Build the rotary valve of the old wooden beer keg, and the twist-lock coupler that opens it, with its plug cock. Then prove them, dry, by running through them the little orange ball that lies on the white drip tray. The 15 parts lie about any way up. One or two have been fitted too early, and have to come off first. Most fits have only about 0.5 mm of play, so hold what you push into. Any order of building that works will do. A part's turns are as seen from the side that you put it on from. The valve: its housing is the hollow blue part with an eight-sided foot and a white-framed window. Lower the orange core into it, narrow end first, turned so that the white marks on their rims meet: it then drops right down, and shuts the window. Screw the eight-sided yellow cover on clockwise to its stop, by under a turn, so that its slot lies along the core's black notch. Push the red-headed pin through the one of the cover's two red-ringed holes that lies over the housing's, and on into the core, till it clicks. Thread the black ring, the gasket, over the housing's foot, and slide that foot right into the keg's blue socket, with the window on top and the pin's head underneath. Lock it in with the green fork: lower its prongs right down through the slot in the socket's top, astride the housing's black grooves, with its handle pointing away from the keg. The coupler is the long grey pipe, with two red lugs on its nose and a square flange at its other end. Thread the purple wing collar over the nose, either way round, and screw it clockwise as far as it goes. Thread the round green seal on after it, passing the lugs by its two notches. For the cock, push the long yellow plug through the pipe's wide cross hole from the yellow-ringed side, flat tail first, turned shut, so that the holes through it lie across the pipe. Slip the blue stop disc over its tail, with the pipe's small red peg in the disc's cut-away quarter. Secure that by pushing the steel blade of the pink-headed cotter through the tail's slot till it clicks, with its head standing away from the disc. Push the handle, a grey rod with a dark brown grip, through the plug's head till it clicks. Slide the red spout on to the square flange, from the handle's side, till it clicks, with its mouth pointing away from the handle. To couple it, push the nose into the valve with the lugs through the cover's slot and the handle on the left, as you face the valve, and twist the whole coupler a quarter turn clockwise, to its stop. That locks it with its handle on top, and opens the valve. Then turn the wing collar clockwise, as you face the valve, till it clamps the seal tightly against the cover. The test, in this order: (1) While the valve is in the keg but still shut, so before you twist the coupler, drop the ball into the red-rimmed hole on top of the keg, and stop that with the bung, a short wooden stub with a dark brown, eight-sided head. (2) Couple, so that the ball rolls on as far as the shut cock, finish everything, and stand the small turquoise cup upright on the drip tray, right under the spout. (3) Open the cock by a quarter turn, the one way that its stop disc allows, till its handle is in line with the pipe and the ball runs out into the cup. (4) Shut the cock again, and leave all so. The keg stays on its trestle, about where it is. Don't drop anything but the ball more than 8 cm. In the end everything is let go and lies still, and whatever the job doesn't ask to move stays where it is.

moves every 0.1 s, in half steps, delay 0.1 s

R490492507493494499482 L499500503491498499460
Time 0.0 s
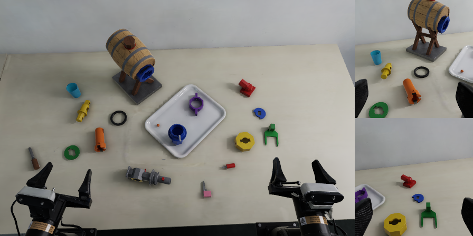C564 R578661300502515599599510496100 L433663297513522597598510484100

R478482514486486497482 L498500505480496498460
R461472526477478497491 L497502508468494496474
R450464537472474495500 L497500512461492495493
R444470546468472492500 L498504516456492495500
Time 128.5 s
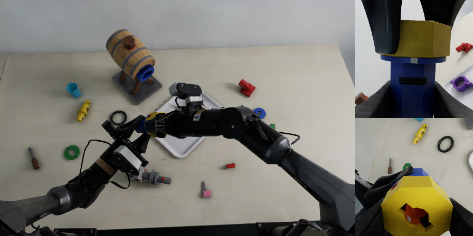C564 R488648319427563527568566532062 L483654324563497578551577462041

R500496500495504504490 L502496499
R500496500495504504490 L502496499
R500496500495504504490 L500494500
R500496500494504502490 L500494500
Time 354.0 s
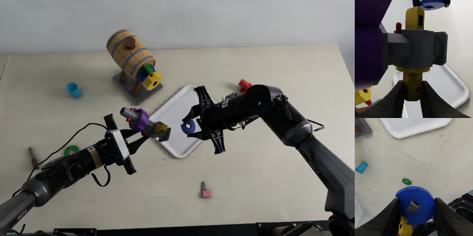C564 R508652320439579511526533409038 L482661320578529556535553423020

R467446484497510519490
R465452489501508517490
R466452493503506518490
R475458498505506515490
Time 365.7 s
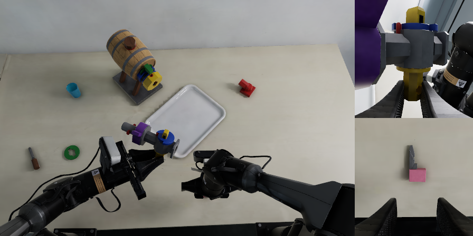C564 R525698284499600493600500499045 L492651301589512543545472415020

L505490482487504486490
L505490482488504488490
L505488482488504488490
L507488480486504487490
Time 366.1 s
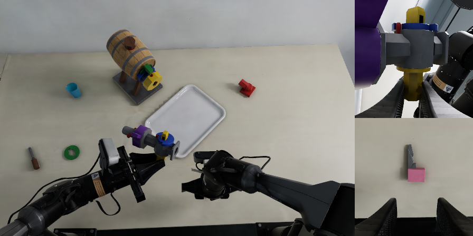C564 R525699284500600492600500499045 L493650298591510541542461418020

L507488480486504487490
L505490482488504488490
L503494488494504492490
L503494492
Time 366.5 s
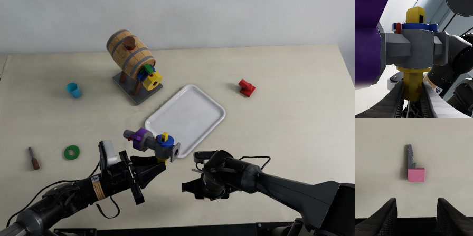C564 R525699284500600492600500499045 L493649296591508540539453421020

L502496495
L502496495
L502496495
L501498497
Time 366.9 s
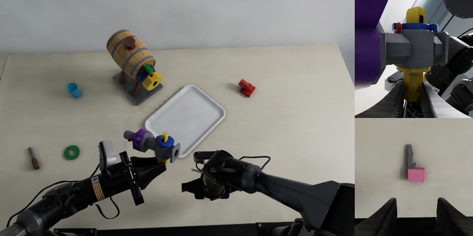C564 R525699284500600492600500499045 L493649296592507539537451421020

hold
hold
hold
hold
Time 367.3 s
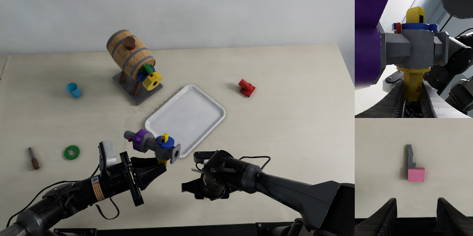C564 R525699284500600492600500499045 L494648295592506538536451421020

hold
R500520500
R499538498500502500500
R498548496
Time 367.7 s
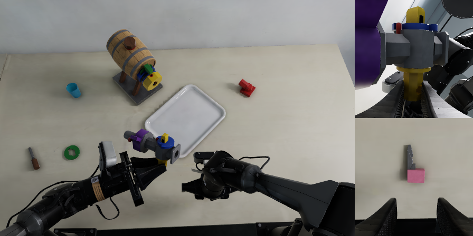C564 R525700284500600492600500499045 L494648295592506538536452420020

R497546497
R495538498
R495530498
R495524498498502501500
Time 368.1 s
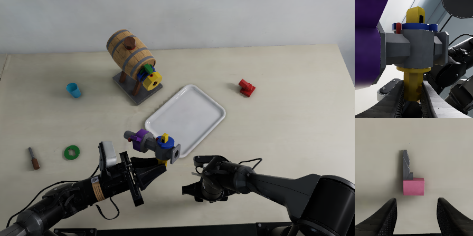C564 R526708284501600493600499498045 L494648295592506538536452420020

R494520496
R496512495
R496510495
R497512497
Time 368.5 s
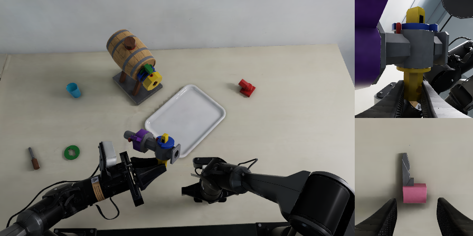C564 R525711284502600493600498498045 L494648295592506538536452420020

R497516497
R497514497
R497508497
R497502497
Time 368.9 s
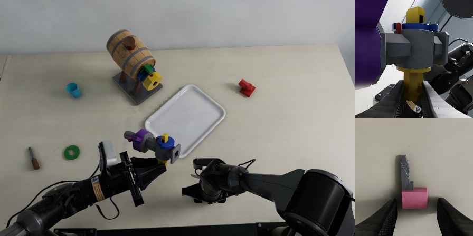C564 R525713284502600493600498498045 L494648295592506538536452420020

R497502497
R497502497
R497502497
R497502497
R497502497
R497502497
R497502497
R497502497
R497502497
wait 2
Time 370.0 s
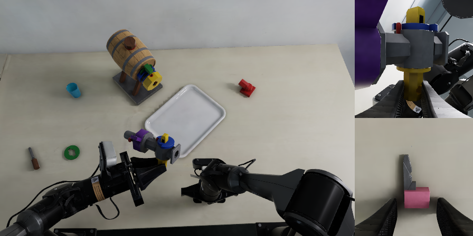C564 R525713284501600492600499498045 L494648295592506538536451420020

hold
R503504497
R502506495
R502506495
R503504497
R503504497
R503504497
R503504497
R503504497
R503504497
R503504497
R503504497
R503504497
R503504497
R503504497
R503504497
R503506497500502500467
R503504497500502500467
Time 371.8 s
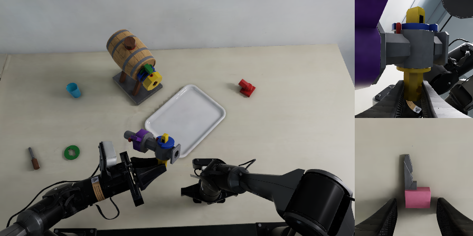C564 R525713283500600492600500497038 L494648295592506538536451420020

R504504498500500500481
R506500498499500498489
R506500498499500498489
R505500496499500498489
R505500496
R505500496
R506500498
R506500498
R506500498
R504500498
R504500498
hold
R502480499 L494504501496498500490
R502462499 L486508502493496499490
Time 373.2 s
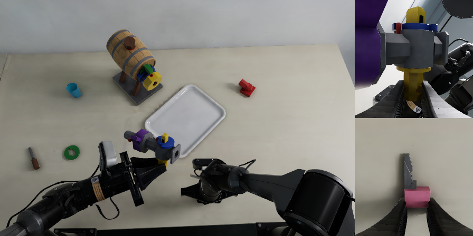C564 R525713283500600492600500497023 L494648295592506538536451421020

R507446506504494500490 L481512502488494498490
R508436518511486504490 L480510500488494498490
R511440536520476507490 L488502497492498497490
R518448547527468506490 L492498497
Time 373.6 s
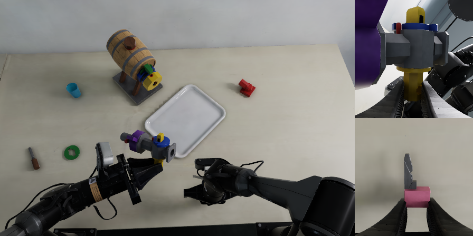C564 R527707283501600494600499501023 L491651296591509541539446425020

R522454551531462506490 L497496497
R526458550532462504490 L500494496
R522460551533462505490 L500494496
R519458553533460505490 L500496496
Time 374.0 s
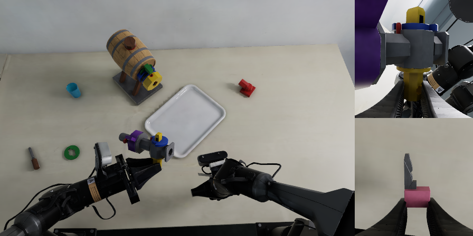C564 R532701288500600508598499521023 L490651296591509541539445426020

R515456555535460506490 L500496496
R512454554537460504490 L500496496
R511454552537460504490 L499496498
R510454552537462504490
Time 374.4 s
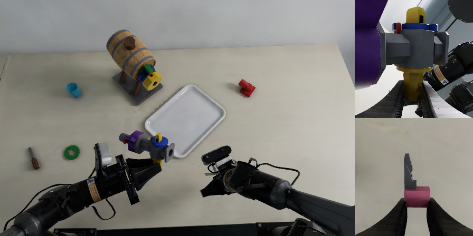C564 R536697293496598521592495538023 L490651296591508541538445426020

R506452550537462504490
R502450549538462503490
R499448548538462501490
R496446547538462501490
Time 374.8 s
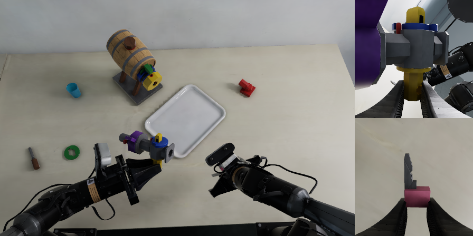C564 R539691300490592538581486557023 L490651296591508541538445426020

R491444545539462500490
R489444544540462502490
R481442543540462502490
R476440541539462505490
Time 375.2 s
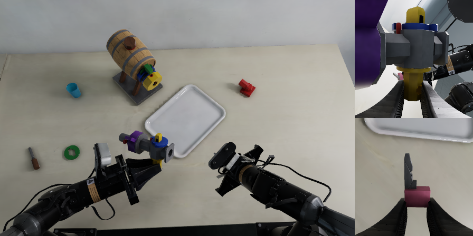C564 R540685305482584550568474569023 L490651296591508541538445426020

R467438540539462505490
R460434539540462507490
R450432541539462509490
R441430541539462514490
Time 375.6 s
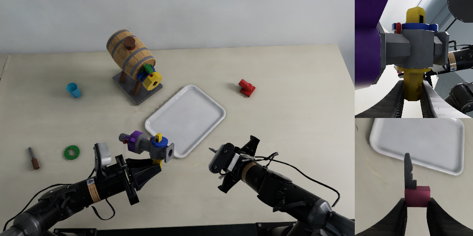C564 R536679310469574559553462575023 L490651296591508541538445426020

R431428543536462517490
R423426544535464520490
R438438538525474518490
R435438541522478521490
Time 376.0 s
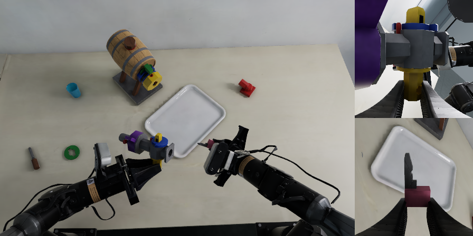C564 R526673315453562562540452578023 L490651296591508541538445426020

R430436545523476523490
R438438542520478522490
R432434540522474525490
R429434542524470526490
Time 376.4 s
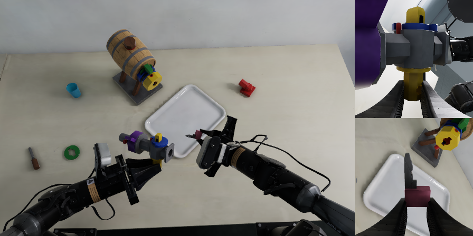C564 R517668320440552561535448578023 L490651296591508541538445426020

R443442535522478521490
R449440533526476519490
R449438533529472518490
R452438530534468518490
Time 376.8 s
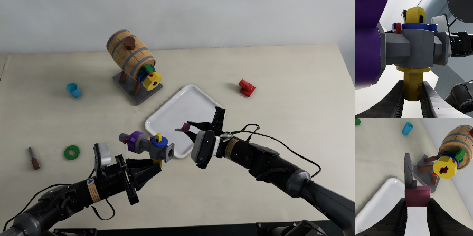C564 R509663325428541556529445578023 L490651296591508541538445426020

R455438522537464515490
R465446511533466512490
R474450505532470508490
R481456502527476508490
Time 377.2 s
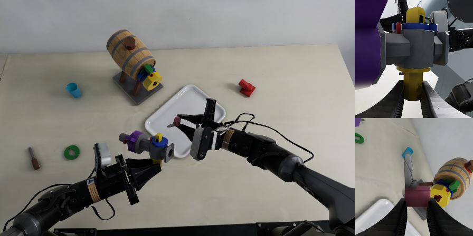C564 R503658327416529547519435574023 L490651296591508541538445426020

R485460500527478506490
R488464498524480505490
R492466497523480503490
R490462491521482504490
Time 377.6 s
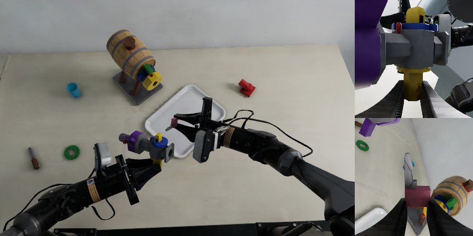C564 R501656325411524539511428569023 L490651296591508541538445426020

R488458488519486503490
R490462491515490504490
R490460491511494504490
R487454490509496507490
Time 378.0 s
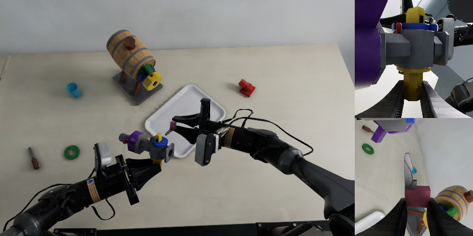C564 R500656323409523534506425566023 L490651296591508541538445426020

R487452490509498507490
R488456492509500505490
R491458495507502506490
R492458497504502505490
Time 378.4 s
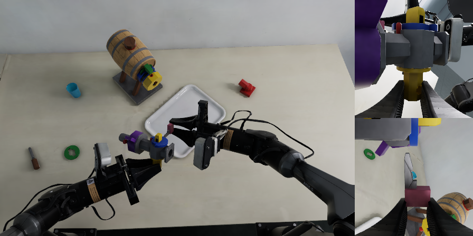C564 R498653320408522532504424565023 L490651296591508541538445426020

R494460501504504505490
R497464503505504507490
R498466505507502506490
R499468507507502506490
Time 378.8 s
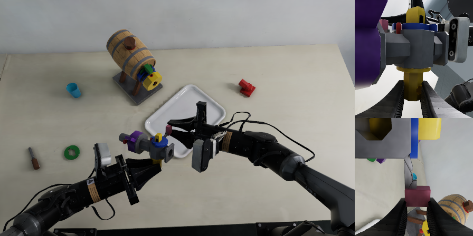C564 R497652319408522532504424565023 L490651296591508541538445426020

R499468507507502506490
R499468507507502506490
R499468507507502506490
R499472507506502504490
R498476505504500505490
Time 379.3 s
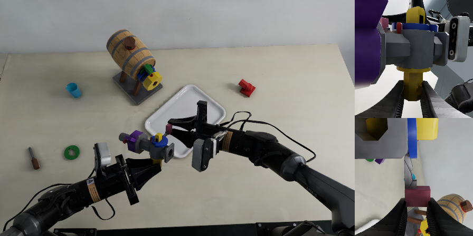C564 R497651319408521533505423564023 L490650296591507541538445425020

R497482503 L500506500
R499488503 L499508498
R499490503 L499510498
R498492501 L500510500
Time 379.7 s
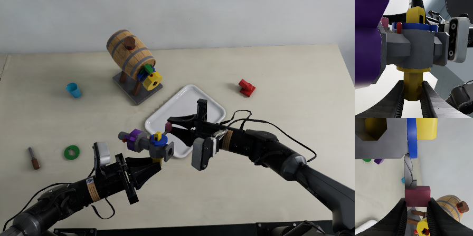C564 R497649320408520533506423563023 L490649296591506541538446425020

R500492500 L500510500
R500494500 L499510498
R500494500 L499510498
R500496500 L499510498
R500496500 L500510500
L498510501
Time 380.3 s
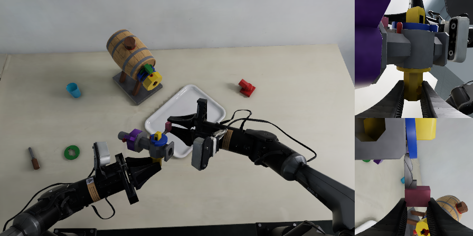C564 R497649320408520533506422563023 L490649296591506541538446425020

L497510499
R505502507 L498508501
R508506514 L498508501
R509496520501500497490 L498508501
R509486526502500495490 L498508501
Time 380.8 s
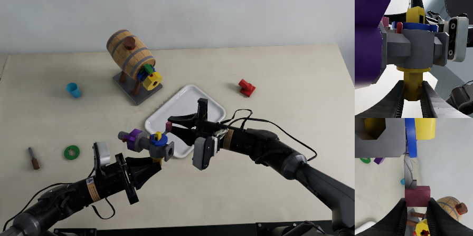C564 R497649320407519532505422562023 L490649296591506541538446425020

R506484519 L498506501
R503484512497506499490 L500506500
R501482508496508502490 L500506500
R499478503497508503490 L500506500
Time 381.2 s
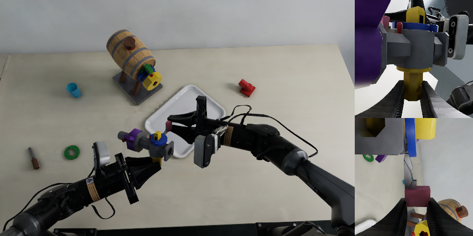C564 R497648320407522529501421561023 L490649296591506541538446425020

R499478503497506503490 L499506498
R499478503498506505490 L499504498
R499478503500504504490 L501504497
R497478503501504506490 L501504497
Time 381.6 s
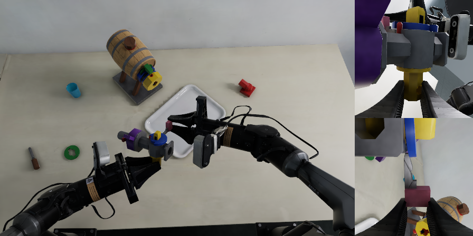C564 R497648320408524531501422562023 L490649296591506542538446425020

R497478503501504506490 L501504497
R497478503501502506490 L501504497
R499480503501502506490
R499482503501502506490
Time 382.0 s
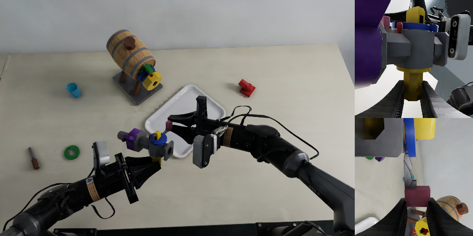C564 R497648320408524531501422562023 L490649297591505542538446425020

R499482503 L501502497
R499486503 L499504498
R500490504 L499506498
R500492504 L499506498
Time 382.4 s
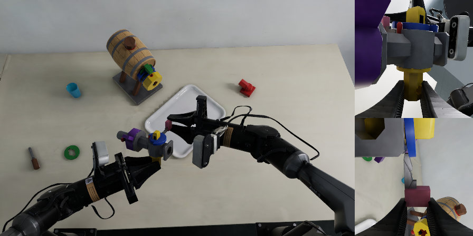C564 R497647320408523532502422562024 L490648296591504542537446425020

R500492504 L499506498
R502494504 L501508497
R502496504 L501508497
R502498504 L501510497
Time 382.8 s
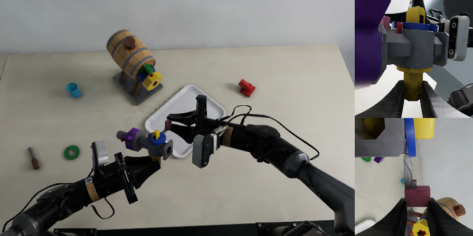C564 R497647320408522532502421562024 L490647296591504542537446425020

L501510497
L501510497
L500512496
L500512496
R504504505 L500512496
R507508510 L500512496
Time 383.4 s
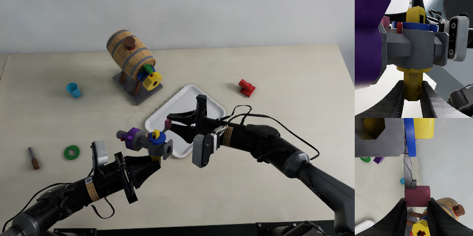C564 R497646320408521532503421562024 L490647297591503542537446424020

R508512514 L501514497
R510518518 L499514498
R513520520 L499514498
R514522522498504496490 L499514498
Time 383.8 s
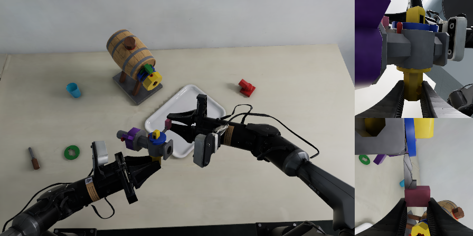C564 R497646320407520530503421561024 L490647296591503542536446424020

R513522520496506495490 L499514498
R511522519496506495490 L499514498
R511520519498508494490 L498514496
R512520517498508494490 L498514496
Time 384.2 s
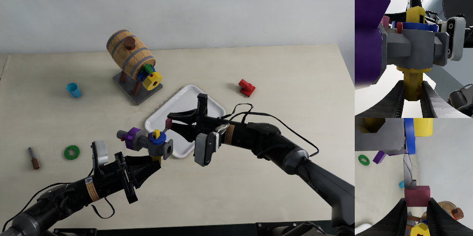C564 R497646321406519529503421561023 L490647297591503542537446424020

R512520517497506493490 L498514496
R512520517495506493490 L498514496
R510520518496506495490 L498514496
R506522508498504494490 L500508496
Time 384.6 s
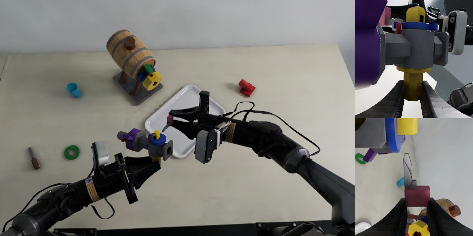C564 R498645322407518531505421561023 L490648296591504542537445425020

R493550479502494484490 L507464506511500491490
R491556474502490480490 L508446509515500485490
R492546477502492484490 L507450510514500487490
R495532485502494488490 L505462507510500489490
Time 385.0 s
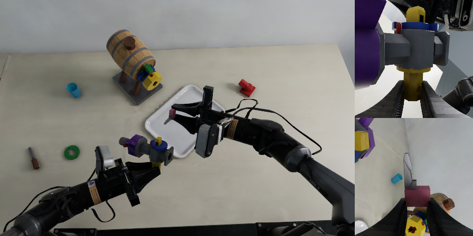C564 R499644325408517535509422562023 L490655295590513541541444428020

R497520493499496494490 L502476504508500492490
R499510498 L499488503
R500504500 L499496503
hold
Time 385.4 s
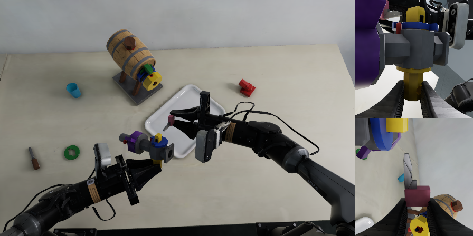C564 R499647324408521533504421562023 L490651296591508541538445425020

hold
hold
R498498494496502502490
R495498489496504500490
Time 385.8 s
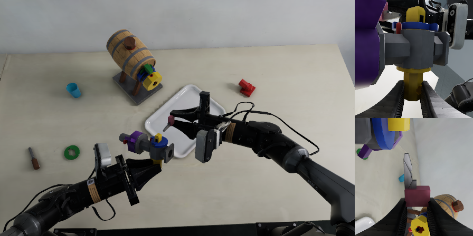C564 R499647323408521532504422562024 L490651296591508541538446425020

R495500485494504501490
R498494486496504502490
R496490486
R496488486
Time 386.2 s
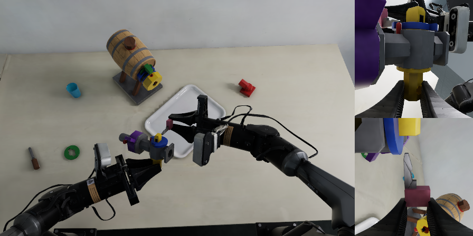C564 R498649321408523532504424564024 L490650296591507541538446425020

R497490488
R499490492
R500488496
R500488496
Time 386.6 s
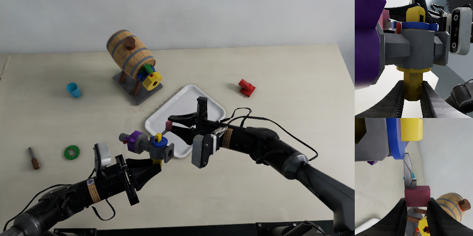C564 R497649320409523533505424565024 L490650296591507541538446425020

R500488496
R500490496
R501492497
R502494499
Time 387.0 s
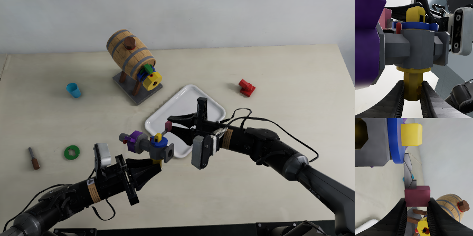C564 R497648320408522533505424565024 L490650296591507541538446425020

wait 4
R500500500
R497500499
R497500497
R496498495
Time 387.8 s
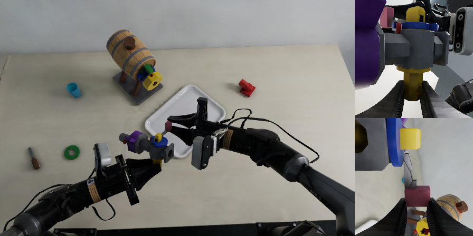C564 R497648319408522534506424564024 L490651296591508541538446425020

R495496493
R494494492
R494494492
R494492492
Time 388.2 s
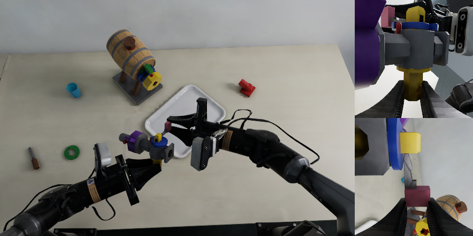C564 R497647319409522534505423564024 L490651296591508541538446425020

R495494493
R498496496
hold
hold
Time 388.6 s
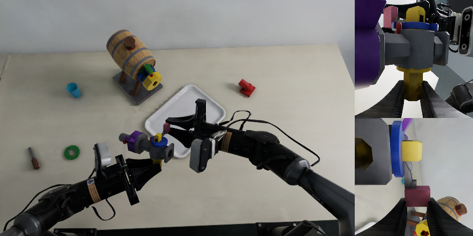C564 R496646318408522534505423563024 L490651296591508541538446425020

hold
R495496493
R491492489
R489488485499500503490
R489486485
